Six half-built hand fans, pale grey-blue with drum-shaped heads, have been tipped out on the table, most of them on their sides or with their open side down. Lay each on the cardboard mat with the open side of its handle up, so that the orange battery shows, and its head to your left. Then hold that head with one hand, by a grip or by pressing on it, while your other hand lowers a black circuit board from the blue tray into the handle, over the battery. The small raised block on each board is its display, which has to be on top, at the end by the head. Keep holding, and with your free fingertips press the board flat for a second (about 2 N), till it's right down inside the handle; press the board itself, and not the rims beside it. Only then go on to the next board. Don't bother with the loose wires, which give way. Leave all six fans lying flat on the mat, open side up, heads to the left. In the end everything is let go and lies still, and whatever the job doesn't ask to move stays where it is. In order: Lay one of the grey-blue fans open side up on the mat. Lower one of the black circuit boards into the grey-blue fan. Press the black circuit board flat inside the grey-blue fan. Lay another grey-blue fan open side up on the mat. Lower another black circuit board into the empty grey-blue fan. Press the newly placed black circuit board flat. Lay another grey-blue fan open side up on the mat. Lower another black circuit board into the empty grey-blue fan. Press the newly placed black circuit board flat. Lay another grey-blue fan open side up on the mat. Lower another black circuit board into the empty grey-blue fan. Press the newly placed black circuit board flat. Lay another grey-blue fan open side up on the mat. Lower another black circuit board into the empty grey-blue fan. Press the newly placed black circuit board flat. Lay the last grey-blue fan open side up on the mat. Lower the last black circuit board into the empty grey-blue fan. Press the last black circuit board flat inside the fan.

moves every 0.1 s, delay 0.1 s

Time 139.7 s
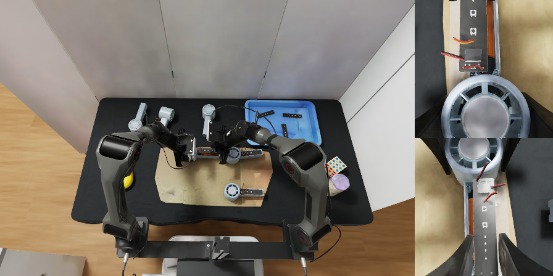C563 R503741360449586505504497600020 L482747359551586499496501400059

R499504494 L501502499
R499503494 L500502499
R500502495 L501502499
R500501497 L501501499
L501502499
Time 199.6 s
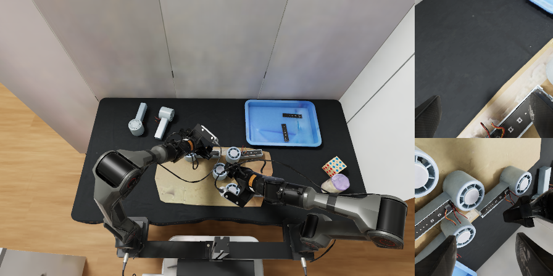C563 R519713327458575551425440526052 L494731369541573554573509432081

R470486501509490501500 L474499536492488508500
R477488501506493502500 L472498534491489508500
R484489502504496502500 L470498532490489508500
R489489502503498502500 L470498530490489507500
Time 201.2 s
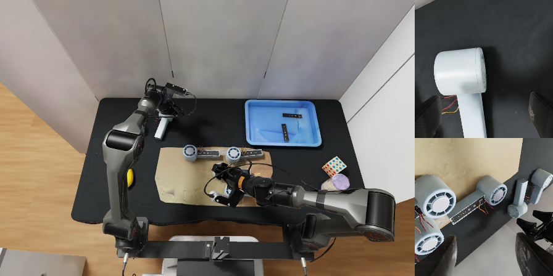C563 R509709327452570553422438511052 L456731401504596527592506462081

L491495508498496497500
L493495507499497497500
L494495506499497497500
L495495506500498497500
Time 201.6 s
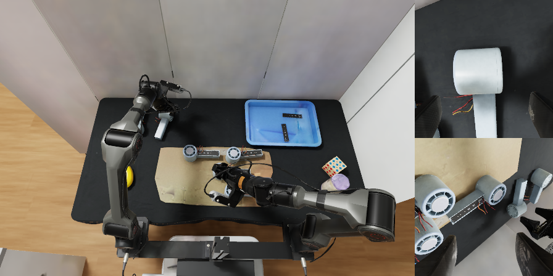C563 R509709327452570553422438511052 L451731404505597524594503467081

L495495507500497497500
L496494506500498497500
L497495505501498497500
L500495503
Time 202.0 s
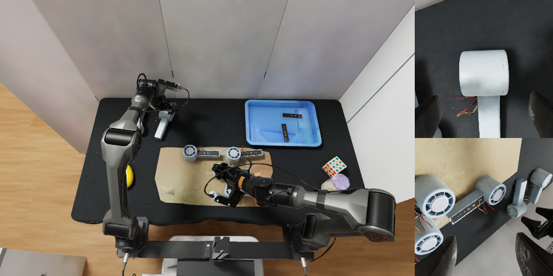C563 R509709327452570553422438511052 L449731405506597523595501469081

L502495503
L502495503
L502495503
L501495503
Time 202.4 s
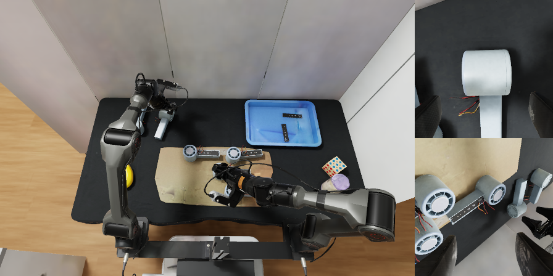C563 R509709327452570553422438511052 L449731405507597523595500470081

L501495503
L501496502
L501497502
L500497501
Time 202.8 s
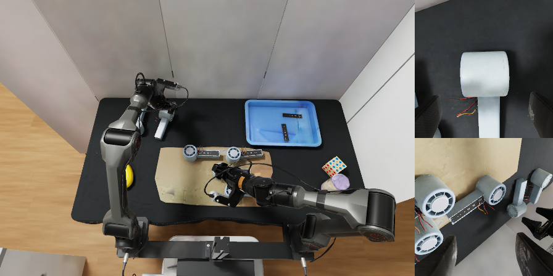C563 R509709327452570553422438511052 L449731406508597523595499470081

L500497501
L500498501
L500498501
L500498501
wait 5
L501514504
L502528508500499501500
L502539510
L502547509
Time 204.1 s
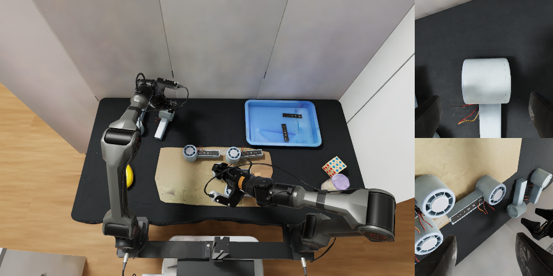C563 R509709327452570553422438511052 L450733408508596526595500470081

L501543507
L501537506
L501525503
L501517501
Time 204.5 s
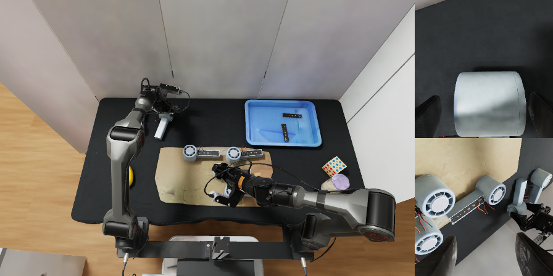C563 R509709327452570553422438511052 L450744410508597525596500471081

L501511499
L501509499
L501509498
L501509498
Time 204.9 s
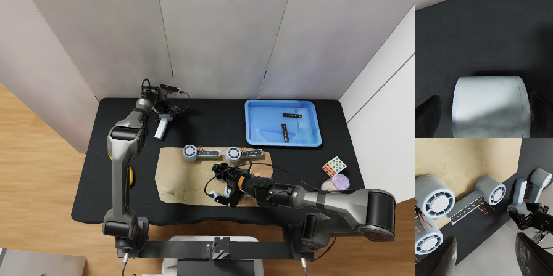C563 R509709327452570553422438511052 L450746411508596526596500471081

L500509497
L500509497
L501508497498500501460
L501505498499500501460
L501503499499500501460
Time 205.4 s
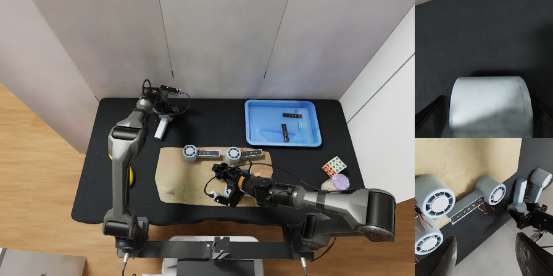C563 R509709327452570553422438511052 L450747411507597525596500471062

L500501499500500500460
L500501499500500500460
L500501499500500500460
L500500499
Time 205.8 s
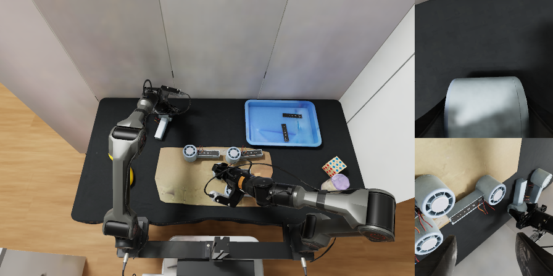C563 R509709327452570553422438511052 L450748411507597525596500471056

L500498499
L500489498
L500481498
L505472495499497498490
L510462493498495497490
L520460488497489493490
L529462484497484490490
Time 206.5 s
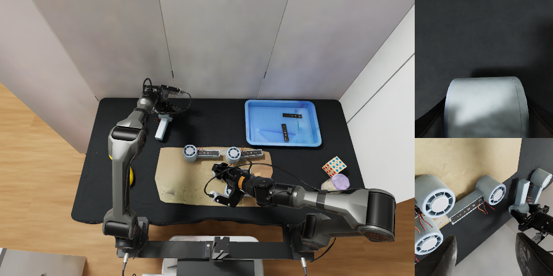C563 R509709327452570553422438511052 L452744408507597521597499474056

L533467479495480488490
L533473475493479487490
L530477471491479487490
L527479470490479487490
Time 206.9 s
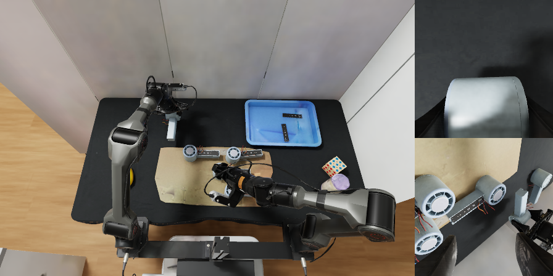C563 R509709327452570553422438511052 L460736403512597519599489492056

L524480470489479488490
L523481470489479488490
L521482469488480488490
L520483469488480488490
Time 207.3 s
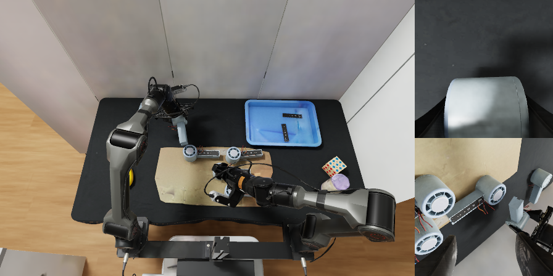C563 R509709327452570553422438511052 L468733393521597510595478520056

L519483469487480489490
L518484469487481489490
L518484468486481489490
L517485468486481490490
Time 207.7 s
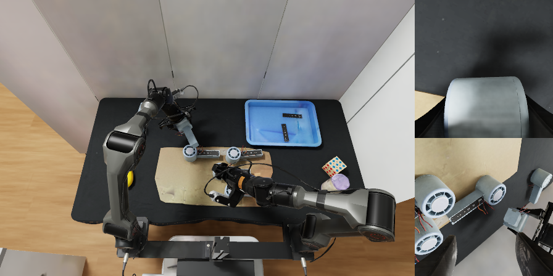C563 R509709327452570553422438511052 L474731384529596503585473544056

L516486468485481490490
L516486468485481490490
L515486468485481490490
L515486468485481490490
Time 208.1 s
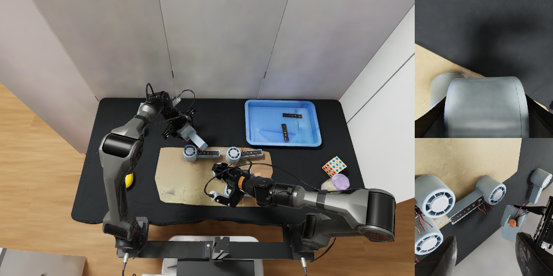C563 R509709327452570553422438511052 L478729374537593495571475566056

L515487469485482491490
L515487470485482491490
L515487471485482491490
L515487471485481491490
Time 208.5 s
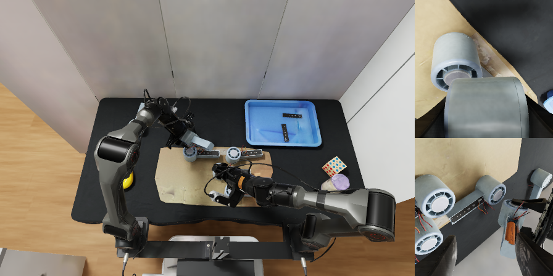C563 R509709327452570553422438511052 L481728364546588488553483583056

L515488472485481491490
L515488474485481492490
L515489474485481492490
L515489474484481492490
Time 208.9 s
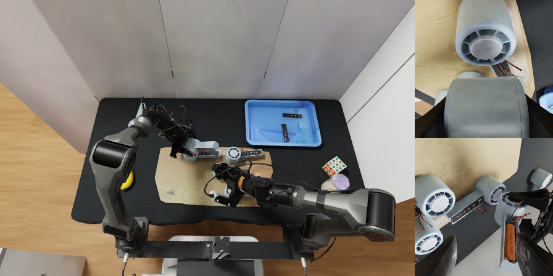C563 R509709327452570553422438511052 L485727354554582484534496594056

L515489474484481493490
L515490474484481493490
L515490474484481494490
L515491473484481494490
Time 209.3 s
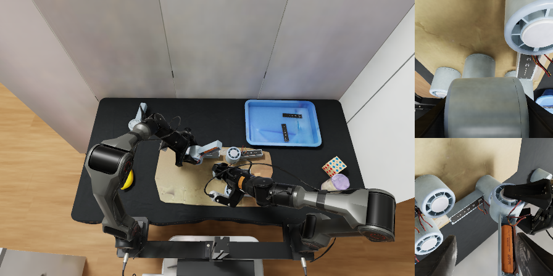C563 R509709327452570553422438511052 L489726345562577482513512598056

L516492472484481495490
L516493471483481495490
L515494472484482496490
L514495474486484497490
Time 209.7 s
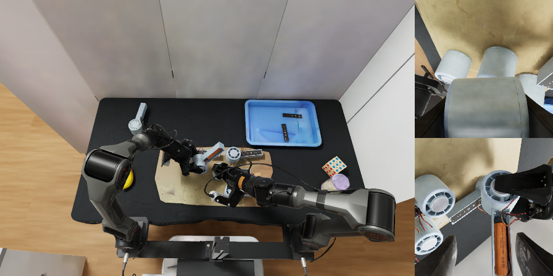C563 R509709327452570553422438511052 L492727336567572482493530595056

L512495478488487498490
L509493487493492498490
L507493489494494498490
L507493490495495498490
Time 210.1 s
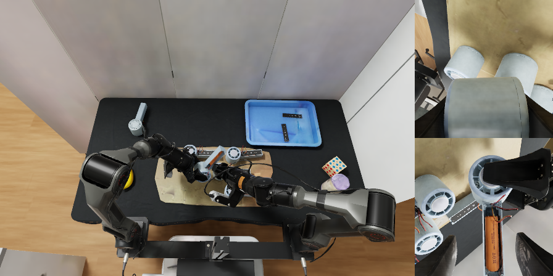C563 R509709327452570553422438511052 L495727329569570482481541589056

L507494489495495498490
L507494489495495498490
L506494490495495497490
L506494491496495497490
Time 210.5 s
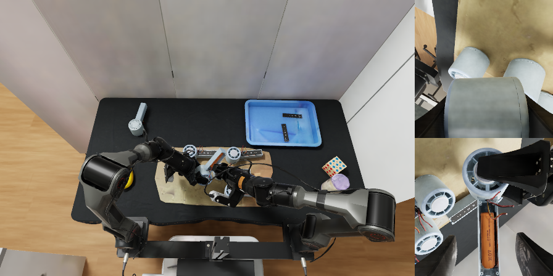C563 R509709327452570553422438511052 L496728326569570482476545586056

L505493493497496497490
L505493494497497498490
L505492494497498498490
L505492496498499498490
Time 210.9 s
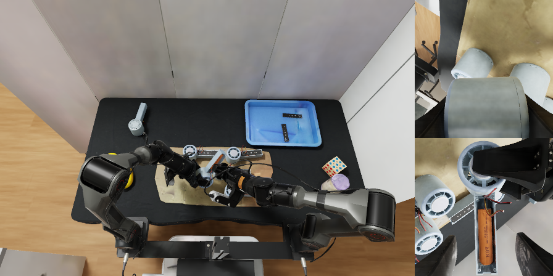C563 R509709327452570553422438511052 L497728324569570483473547584056

L504492497499499497490
L503493498499499497490
L503493498
L503492499
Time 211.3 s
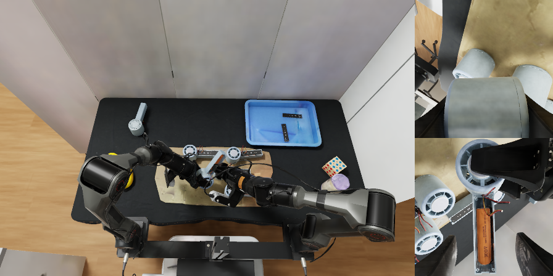C563 R509709327452570553422438511052 L497728323569570483472548583056

L503492499
L503493499
L502495498
L501497498
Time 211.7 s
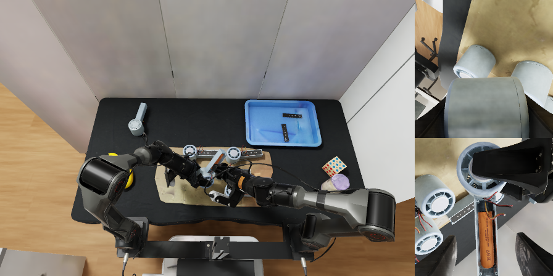C563 R509709327452570553422438511052 L497727324570569483472548583056

L501498498
hold
hold
hold
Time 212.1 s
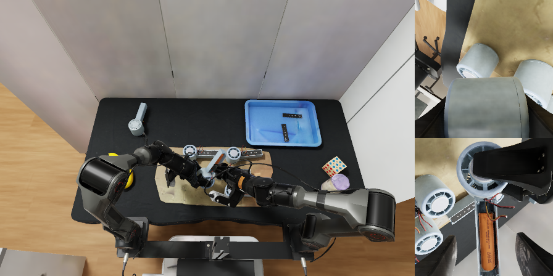C563 R509709327452570553422438511052 L498726323571568483473549583056

R493508507499499499500
R488514513
R485517516499498498500
R486515517
R487512515
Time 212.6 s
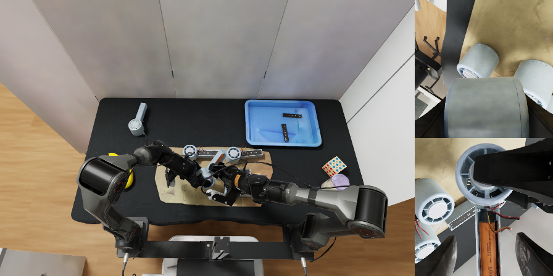C563 R506713330452571551421439511052 L498726323571568483473549583056

R489511513
R491509511
R493506509
R494506508
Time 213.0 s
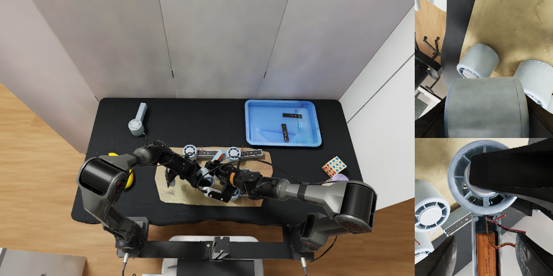C563 R503717333452572550421440510052 L498726323571568483473549583056

R494506508
R495506508
R496504507
R497502506
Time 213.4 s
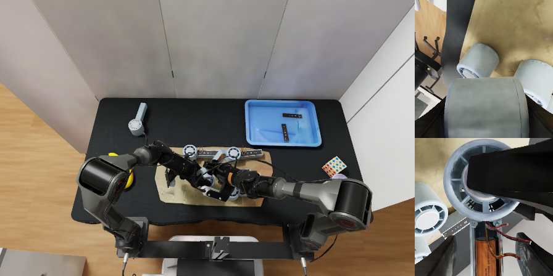C563 R502718334451571550421439510052 L498726323571568483473549583056

R498501505
R498501505
R498501504500500500460
R499501504500500500460
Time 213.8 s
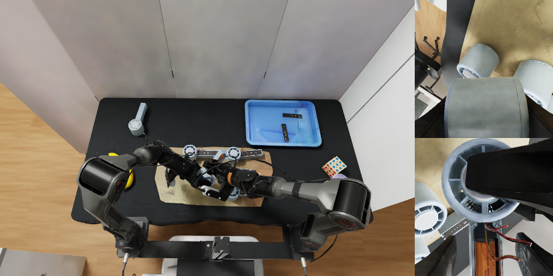C563 R502719334451571550421439510045 L498726323571568483473549583056

R499500503500500500462
R499500502500500500475
R500500502501500500475
R500500502500500500475
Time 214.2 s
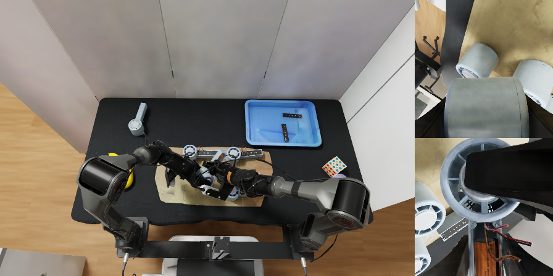C563 R502719335451571550421439510026 L498726323571568483473549583056

L500500499500501500530
L501500499500501500530
L500500499500501500525
R499498499 L500501501501500501506
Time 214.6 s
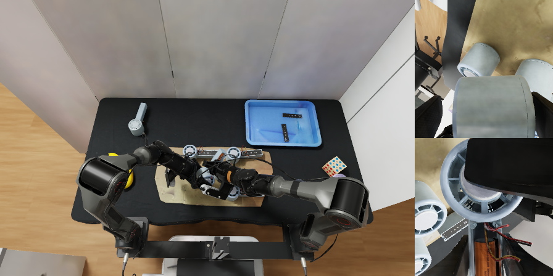C563 R502720335452572550421440510026 L498726323571568482474550583082

R499497499 L499501502
R499497499 L499502502
R499498499 L499502502
R500498499 L497500502
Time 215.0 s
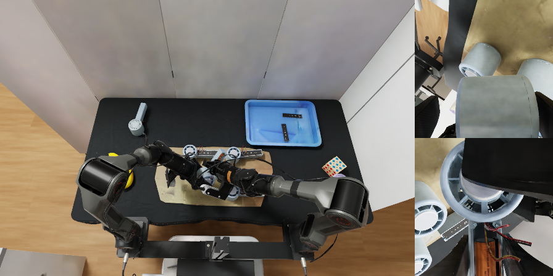C563 R502720335452572550421440510026 L498726323571568482474549583084

R500498500 L496499503
L496499502
L497500502
L498500502
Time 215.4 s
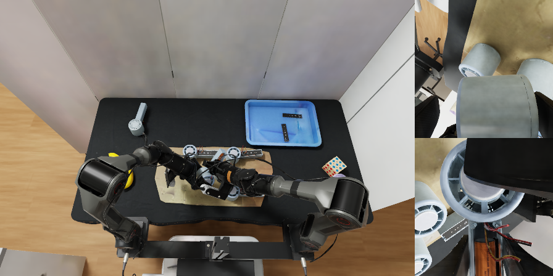C563 R502720335452572550421440510026 L498726323571568482474549584084

L498500502
L499500502
L499500502
L499500501
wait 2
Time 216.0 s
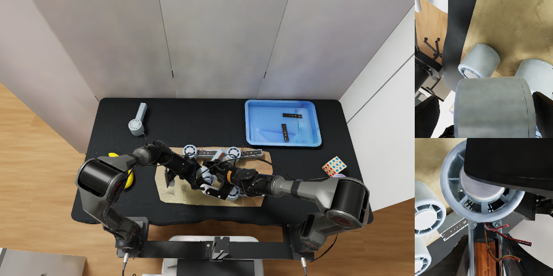C563 R502719335451572550421439510026 L497726323571568482474549583084

L491491503
L482483504
L473478503501501501500
R500501500500501500490 L468478500501503502500
